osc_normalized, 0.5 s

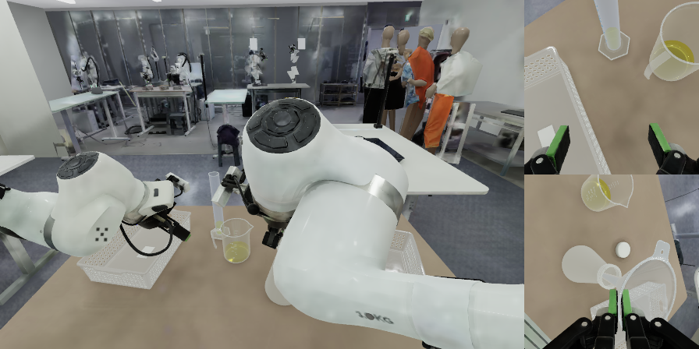R 350 -70 256, 59 -4 -81, 74 -38 56, 4. L 482 219 133, 50 -20 -84, -53 -84 -12, 84. Camera -74 -36 591, 90 1 -45, 1 -100 -1

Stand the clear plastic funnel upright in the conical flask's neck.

[0.005, 0.000, -0.132, -0.015, 0.019, 0.001, 1.00, 0.000, 0.000, 0.000, 0.000, 0.000, 0.000, -1.00]
